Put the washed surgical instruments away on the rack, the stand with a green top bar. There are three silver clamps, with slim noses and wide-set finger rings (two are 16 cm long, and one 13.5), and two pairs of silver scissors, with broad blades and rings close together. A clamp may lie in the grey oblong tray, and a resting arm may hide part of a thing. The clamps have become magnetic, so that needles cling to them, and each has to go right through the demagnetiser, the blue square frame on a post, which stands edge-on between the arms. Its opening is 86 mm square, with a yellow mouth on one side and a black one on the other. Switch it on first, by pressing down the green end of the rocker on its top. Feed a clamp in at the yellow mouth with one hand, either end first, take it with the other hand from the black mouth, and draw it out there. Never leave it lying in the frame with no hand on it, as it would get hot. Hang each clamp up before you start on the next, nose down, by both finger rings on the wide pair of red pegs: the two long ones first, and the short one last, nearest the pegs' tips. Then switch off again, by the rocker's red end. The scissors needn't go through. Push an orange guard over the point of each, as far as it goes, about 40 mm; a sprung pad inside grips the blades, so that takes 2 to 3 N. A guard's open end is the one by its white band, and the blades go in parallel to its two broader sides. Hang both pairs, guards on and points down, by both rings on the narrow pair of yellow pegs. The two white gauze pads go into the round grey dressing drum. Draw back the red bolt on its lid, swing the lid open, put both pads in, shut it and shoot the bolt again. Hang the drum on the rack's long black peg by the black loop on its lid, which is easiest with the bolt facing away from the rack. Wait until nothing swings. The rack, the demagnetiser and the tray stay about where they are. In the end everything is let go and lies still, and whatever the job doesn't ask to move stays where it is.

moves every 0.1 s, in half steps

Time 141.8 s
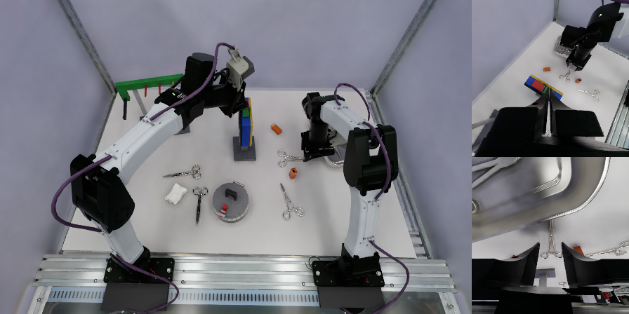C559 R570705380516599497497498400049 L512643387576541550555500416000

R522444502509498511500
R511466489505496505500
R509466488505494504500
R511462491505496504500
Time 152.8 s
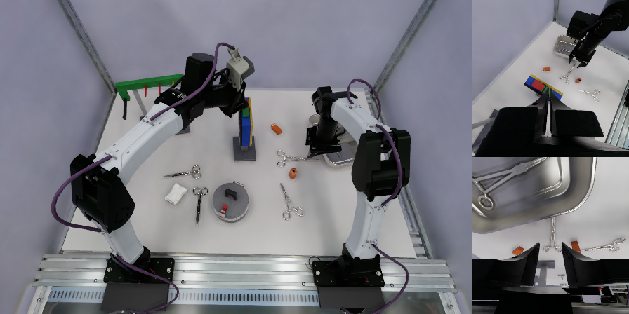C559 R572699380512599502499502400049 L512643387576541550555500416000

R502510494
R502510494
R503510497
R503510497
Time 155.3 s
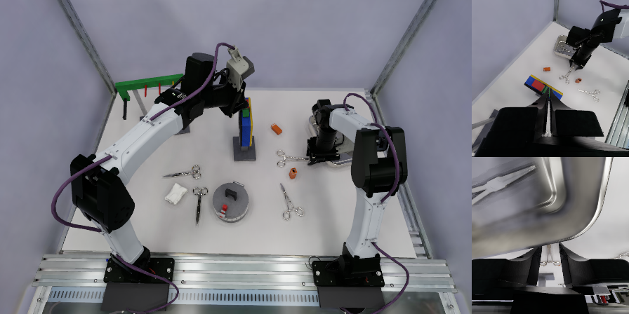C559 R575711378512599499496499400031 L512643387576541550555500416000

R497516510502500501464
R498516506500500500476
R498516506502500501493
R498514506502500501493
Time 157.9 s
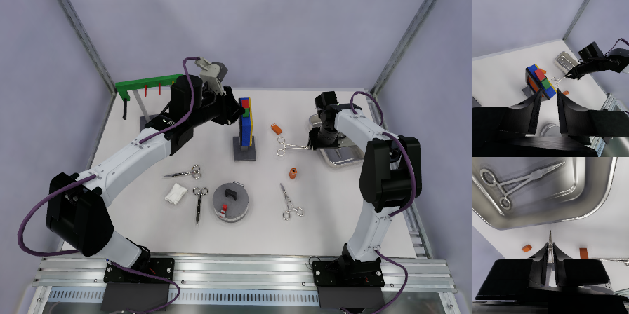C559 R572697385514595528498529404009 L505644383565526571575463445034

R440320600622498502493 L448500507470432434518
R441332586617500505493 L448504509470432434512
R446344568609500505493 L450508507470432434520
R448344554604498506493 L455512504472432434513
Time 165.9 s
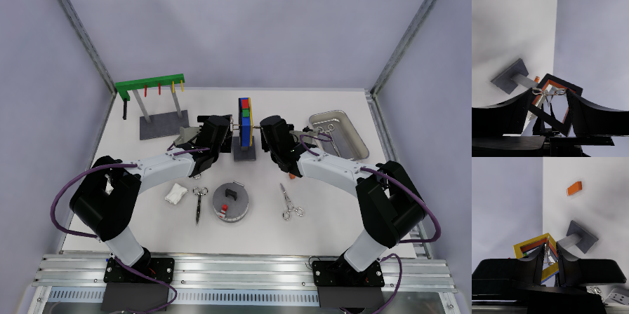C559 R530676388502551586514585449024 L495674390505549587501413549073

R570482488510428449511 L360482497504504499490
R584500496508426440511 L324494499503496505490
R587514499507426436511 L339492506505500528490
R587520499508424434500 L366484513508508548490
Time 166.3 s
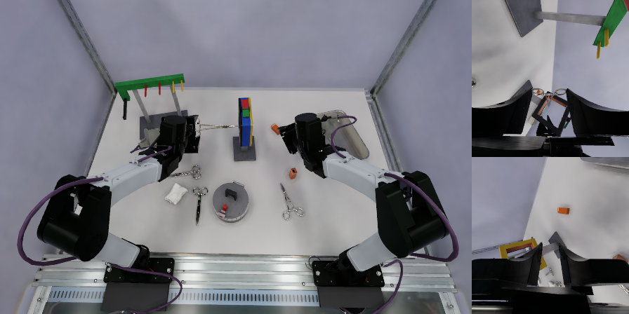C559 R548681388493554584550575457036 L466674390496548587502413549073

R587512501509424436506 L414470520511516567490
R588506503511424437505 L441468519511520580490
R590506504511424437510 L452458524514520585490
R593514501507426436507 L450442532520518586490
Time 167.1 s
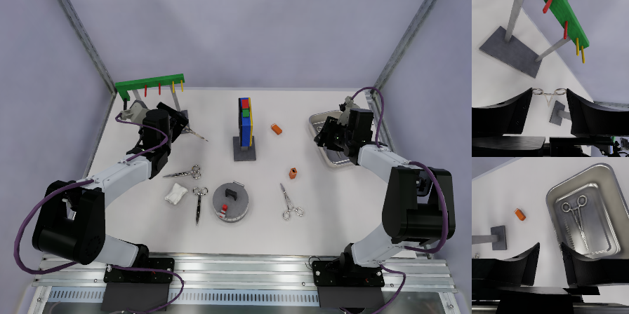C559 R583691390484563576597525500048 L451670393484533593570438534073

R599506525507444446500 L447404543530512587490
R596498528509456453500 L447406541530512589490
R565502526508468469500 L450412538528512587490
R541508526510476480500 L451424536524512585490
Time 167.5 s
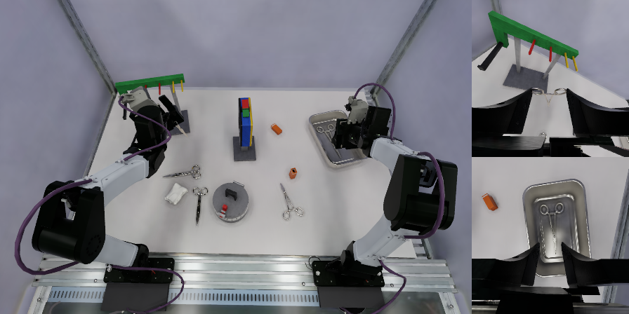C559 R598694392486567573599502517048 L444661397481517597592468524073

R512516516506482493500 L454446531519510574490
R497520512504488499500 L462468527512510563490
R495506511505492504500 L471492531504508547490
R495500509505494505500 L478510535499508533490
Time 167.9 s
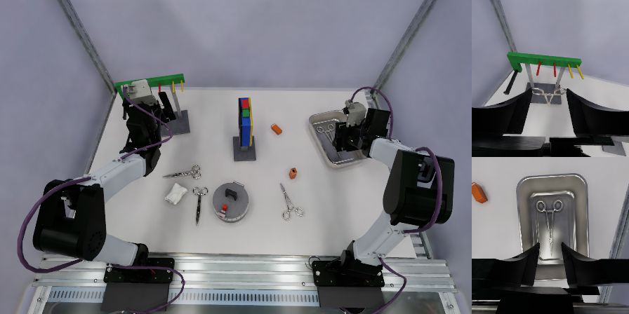C559 R599698393486568572598498521048 L437656400481506598598494520073

R493494509505494505500 L482512545499506520490
R493492509505494505500 L485502554501504511490
R493492509505496505500 L489482557507502506490
R493492509504496507500 L492464558512502501490
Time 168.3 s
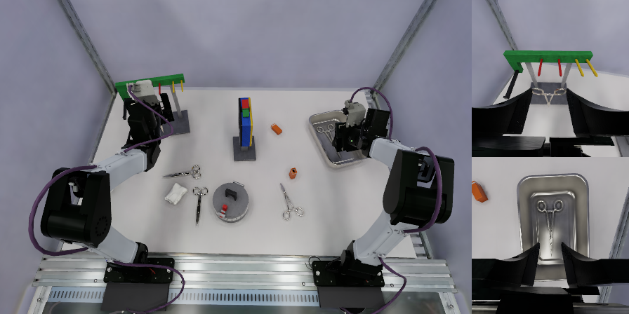C559 R599698393485568572598498522048 L434661405481510598598501519073

R495492509504498507500 L496460545513502499490
R498494508505498505500 L497466532511502499490
R500494506 L499472525510502501490
R500492506 L500474523508502500490
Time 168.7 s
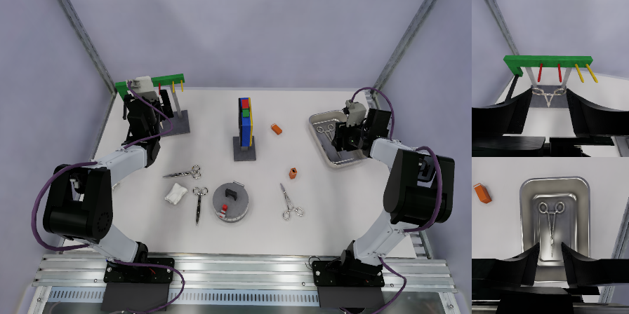C559 R599698393482566573597500524048 L434660407481509598598501519073

R499494504 L500474523508502500490
L500474523509502498490
L500476521509502498490
L501484513506502500490
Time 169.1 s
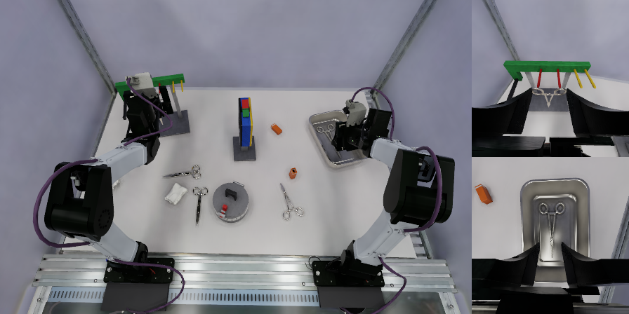C559 R599698393482566573597500524048 L434657409481506598598500519073

L501494504
hold
hold
hold
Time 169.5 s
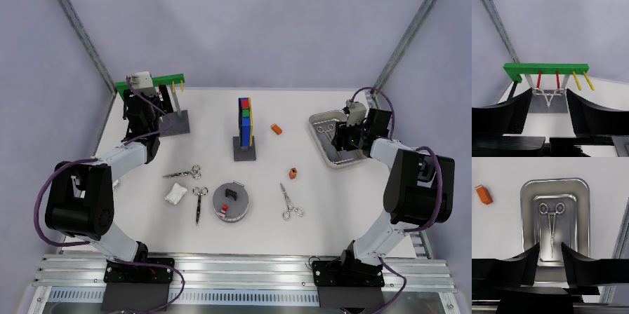C559 R599698393482566573597501524048 L434656410482504598598500518073

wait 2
L496504515499500498490
L491504533497500495490
L490506545
L490508545
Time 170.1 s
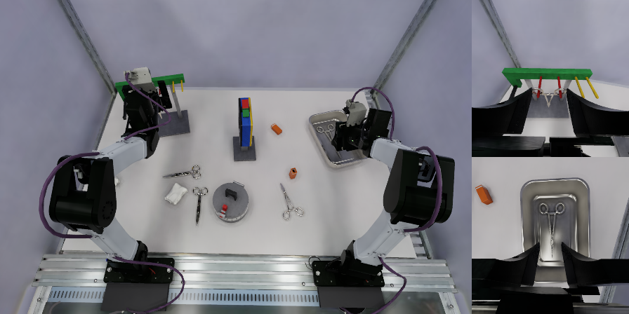C559 R599698393482566573597501524048 L432656415481504598598500519073

L496518538
L496524536
L495522532
L496520528497498497490
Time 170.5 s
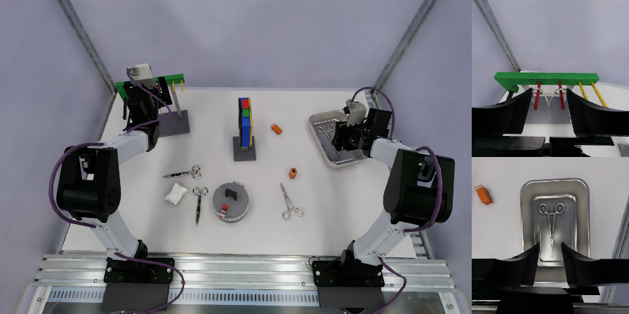C559 R599698394482566573597501523048 L431659420481505598598500519073

L498510516
L502502509
hold
hold
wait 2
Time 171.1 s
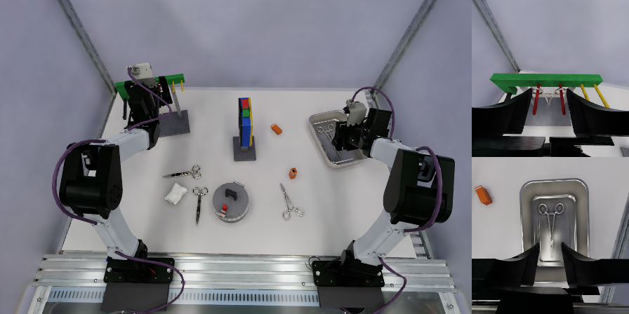C559 R599698394482566573597500523048 L431659422481505598598500519073

hold
hold
L500504500
L498506499
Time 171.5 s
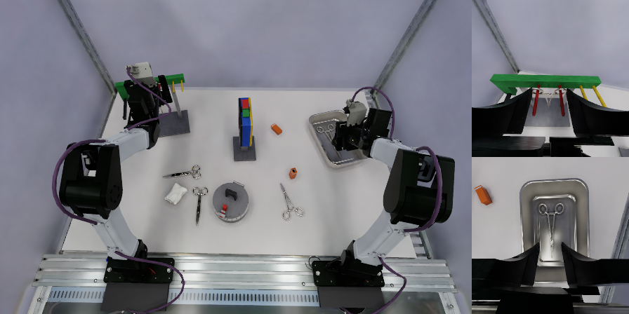C559 R599698394482566573597500523048 L431659422481505598598499519073

L498506499
L499506498
L499506498
L498504499
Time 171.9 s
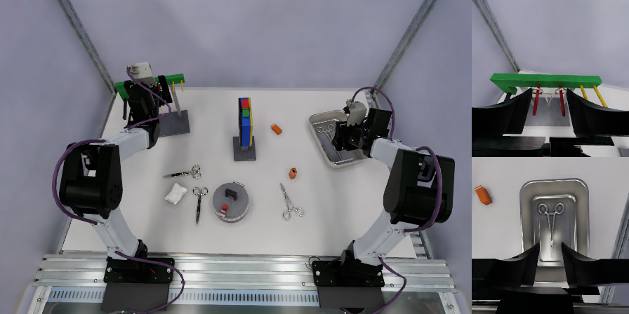C559 R599698394482566573597500523048 L431659422481505598598499519073

hold
hold
R504510507505498497491 L500502500500502500514
R506518516511498497491 L500502500500502500509
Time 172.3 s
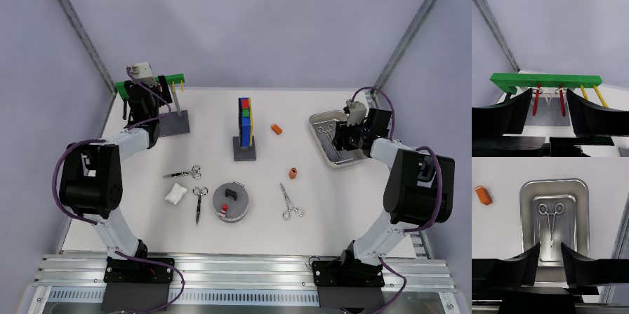C559 R599697394482565574597500523043 L431659422481506598598499519077

R506538510509498496491 L500494484502500501509
R504562499502498499500 L502488469504498499500
R502578484494498500500 L508492442
R501576480489498501500 L510494418502498501500
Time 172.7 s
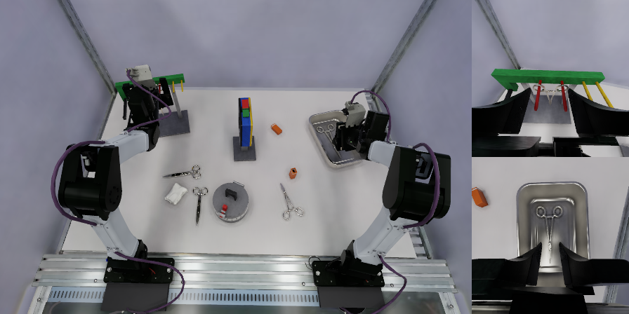C559 R599701396483563576597499523038 L430662419480508598598499520082

R502560484494498500500 L513486414
R503548488 L520476427506502500500
R502552484496498501500 L517480445506502500500
R501558480491498502500 L515494452
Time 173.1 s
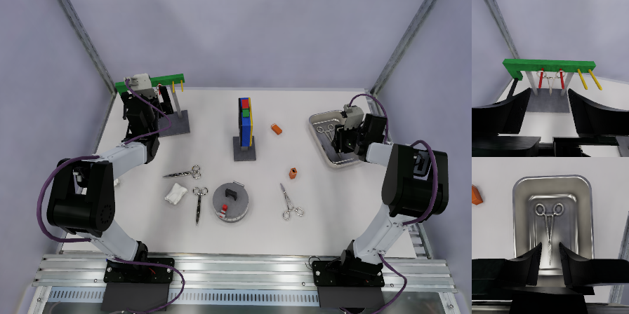C559 R599704396483563576597499523038 L432660410480507598598499520082

R500554477491498502500 L510500465
R500546479492498500500 L507500475
R499538481494498500500 L505494481
R500534484494498500500 L505492483
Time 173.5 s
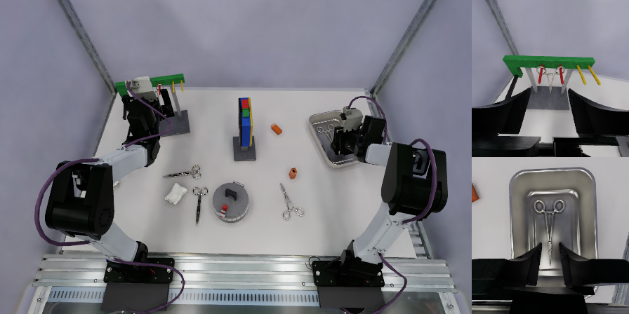C559 R600706395483564575597499523038 L433661408480508598598500520082

R500534484494498500500 L505492483
R500536484494498500500 L505492483
R500532484494498500463 L504490486
R499524487496498501463 L502490492
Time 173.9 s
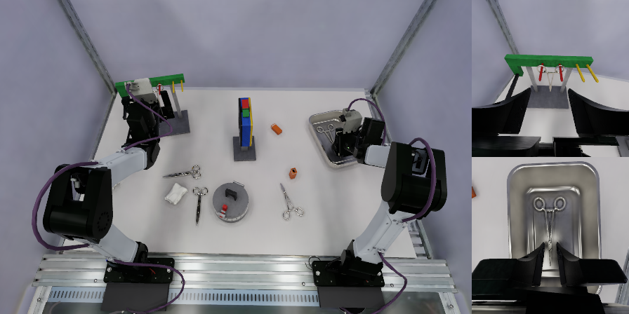C559 R599708395482564575597499524017 L433660406480506598598499520082

R499520487494498500476 L501496498
R501520488494500500493
R501520488492500500493 L500506500
R499518487492500500493 L502506501
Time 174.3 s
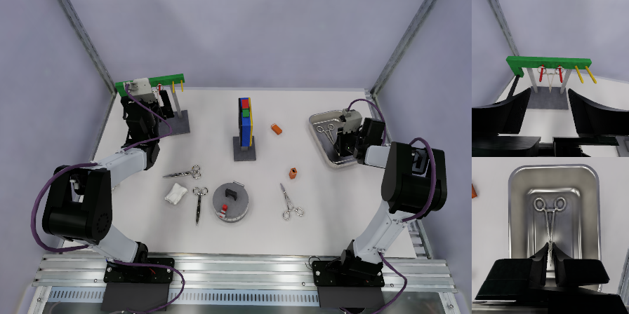C559 R599708395482563576597499525009 L433659406480505598598499520082

R500520485492502500493 L500506500
R500518485492502500493 L502506501
R500518485491502502493 L500506500
R499518487491502502493 L500506500
R500518485491502502493 L500506500
R499518487491502502493 L500504500
R499518487491502502493 L500504500
R499518487491502502493 L500506500
R497518487491502502493 L500506500
R497518487491502502493 L500504500
R499518487491502502493 L500504500
R497518487491502502493 L500504500
R499518487491502502493 L500504500
R493512465480502505493 L502520492493492481500
R489506443469502508493 L504536485487484465500
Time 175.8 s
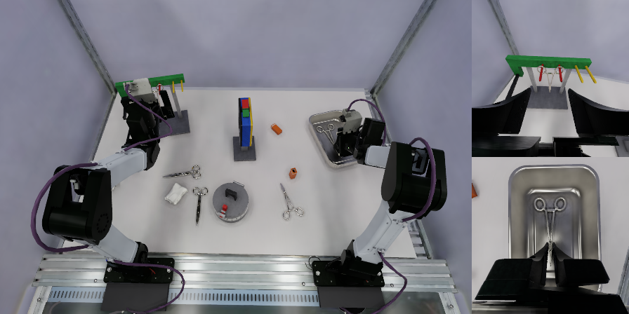C559 R599708395481563576597499525009 L434660405479507598598496521082

R493440465478502504493 L532546474485478442500
R499372487491502502493 L557542468485476427500
R484336512518482488493 L582526465490476416500
R471304544552462475493 L592508467495476412500
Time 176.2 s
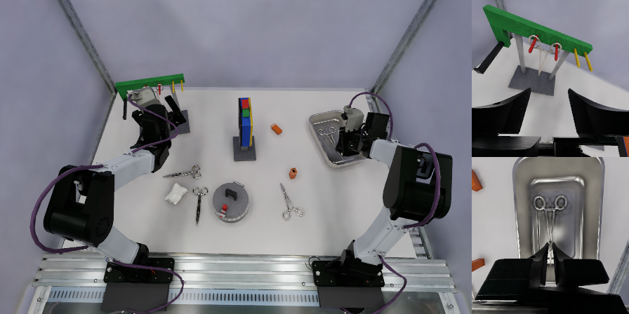C559 R599702390481571568596501526009 L445670400477524594590470530082

R446314552574444464493 L593490472500474409500
R420336549579432462493 L595480480503474407500
R399366537579426462493 L596474483503474405500
R386382529577422461493 L596474483503474405500
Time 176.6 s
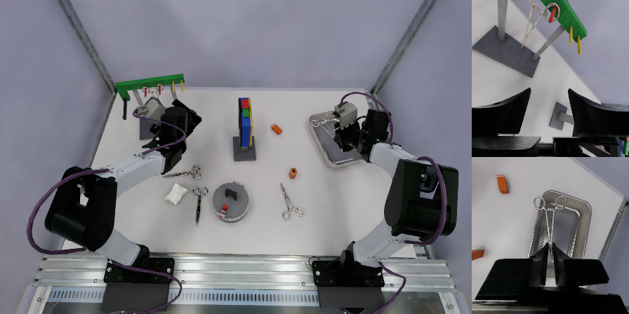C559 R591691391471559575585479549009 L461672395481536591568437538082

R389382526579422462493 L597472485503474405500
R391374526581422462493 L597470485501474405500
R392370524582422465493 L599472488501474405500
R390372522582420466493 L600478490499476406500
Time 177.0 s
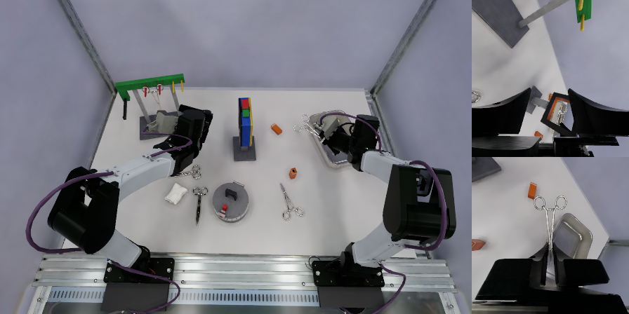C559 R578689390453550573559456568009 L478670391491542590531415543082

R389376517582420466493 L596490489497482420500
R391378514582420466493 L590500489495486434500
R390384509579420468493 L574506502494492455500
R391394503574422471493 L562504517495494472500
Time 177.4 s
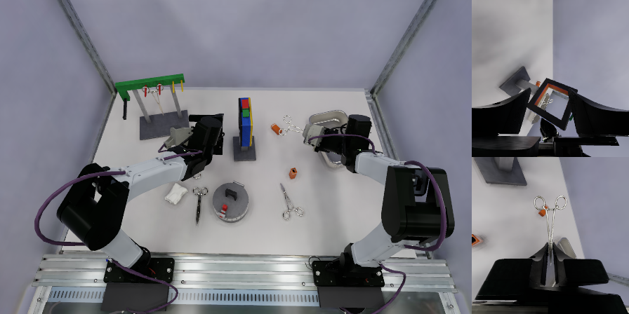C559 R566684390436542565526432569009 L491672388499547588504412547082

R402394510567432475493 L544498529498496483500
R414392520562442480493 L535494530501498490500
R418398525552458485493 L523490523
R421410522542470491493 L516486517
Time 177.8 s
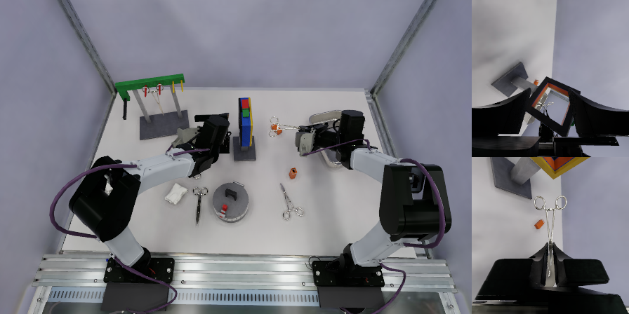C559 R556679391427538557502418557009 L495674391500548588499412548082

R423426508530476498493 L513482514
R429432503522482502493 L511480513
R452432510522488504493 L511482513
R467428514521492506493 L511482513
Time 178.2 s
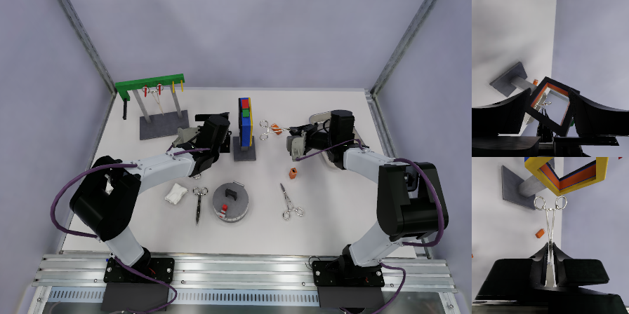C559 R548679389423538552496417556009 L495673391500547588498412547082

R477428516521494506493 L509484511
R480428519521496506493 L507492506
R481428518521496506493
R480428519521496506493 L500506500
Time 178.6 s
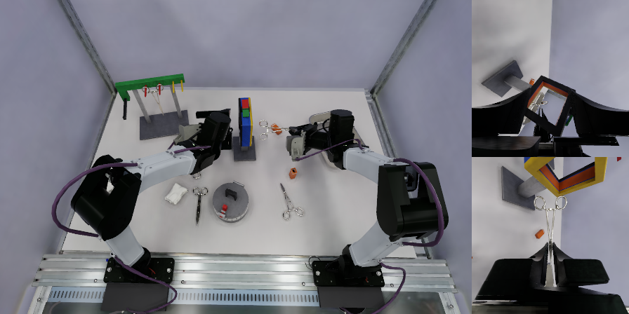C559 R548678390423537552496416555009 L496671393500546589497411546082

R481432518519496505493 L501506498
R484442512515496504493 L501504498
R491460504509498505493 L501502498
R497476497
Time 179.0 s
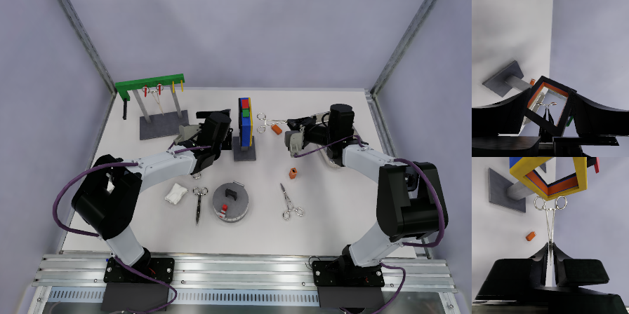C559 R546672392422533553496413548009 L496672393500546589497411546082

R500484494
R500494494
R499502496
R499508496
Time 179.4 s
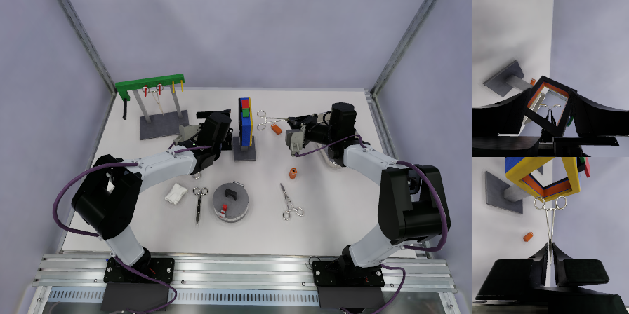C559 R546669392421531554497412547009 L497672392500547588498412547082

R501510496
R501510496
R501510498
R501510498
R501510498
R501508498
R501508498
R501510502499506496493
R503510505498510493493
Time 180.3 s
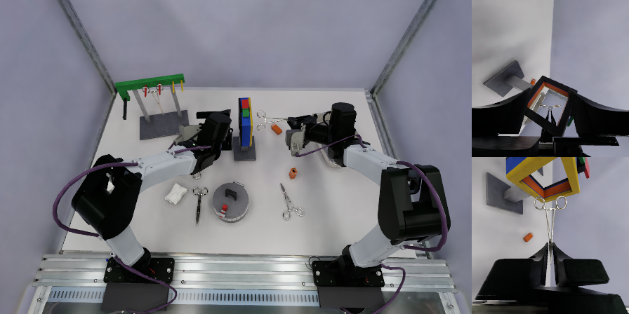C559 R545669392421531553497412547009 L497672392500547588498412547082

R485506510500514494493
R467500514501516496493
R433500509501512498493
R412502505502508499493
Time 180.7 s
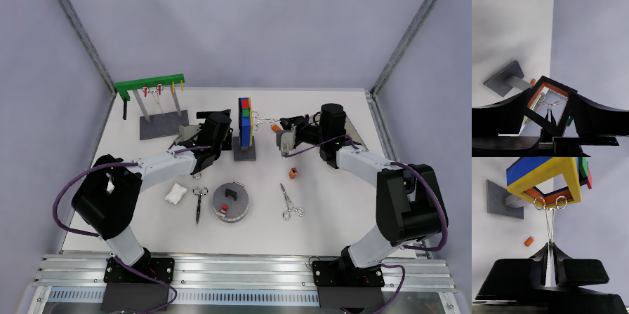C559 R537669391422532554497412548009 L497672392500547588498412547082

R414504505501506498493
R427508509501506498493
R450506517501508498493
R458494524504508499493
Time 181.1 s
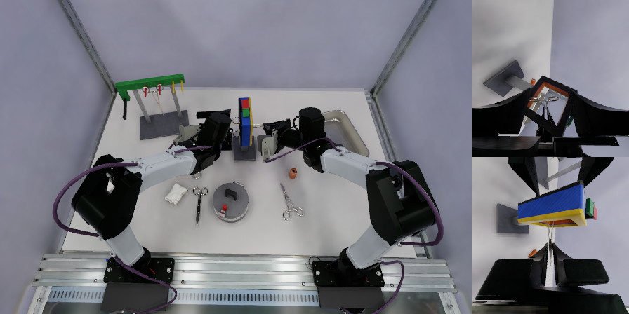C559 R525672388421534551494413550009 L496672392500547588498412547082

R461488522506506502493
R460488518506504502493
R467488516506502502493 L504496501
R473484515506500502493 L510494501
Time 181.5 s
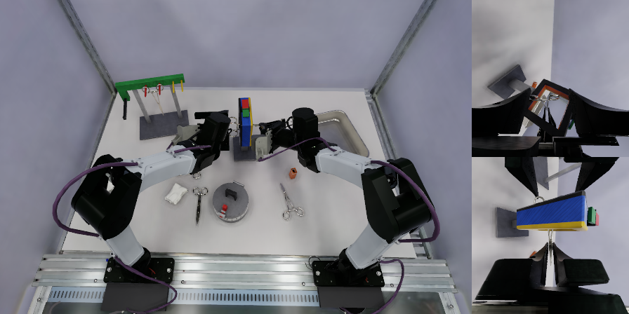C559 R522672389423535553495414550009 L494673393497547588499412547082

R477484515507500504493 L515492500502504494500
R478484513505500504493 L515492498502504494500
R478484513505500504493 L515492500502504494500
R478484513507498504493 L515492500502504494500
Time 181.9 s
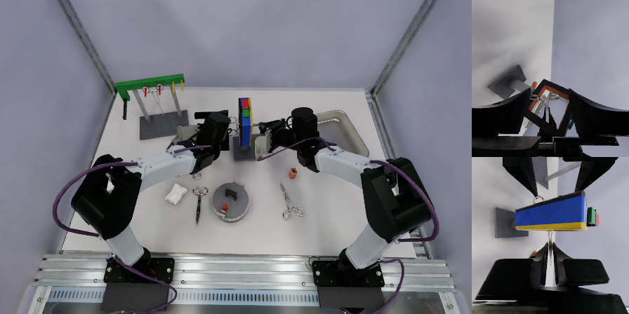C559 R522672389423536554495414550009 L494673393497547588499412547082

R480484511507498504493 L513492499502504494460
R482484505505496504493 L513492499502504494460
R484488500503496503493 L513490499502504494460
R481490493501494502492 L514498495501506498460
